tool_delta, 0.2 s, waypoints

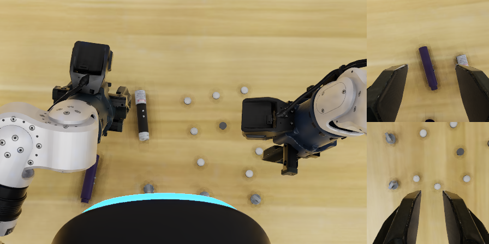R 108 791 218, -38 92 0, 7 3 100, 20. L -86 788 282, 8 82 57, 99 -1 -13, 45. Camera 842, 1 95 30, 100 -1 0

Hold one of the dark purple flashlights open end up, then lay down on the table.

R500503498498501500499 L500500500500500500500
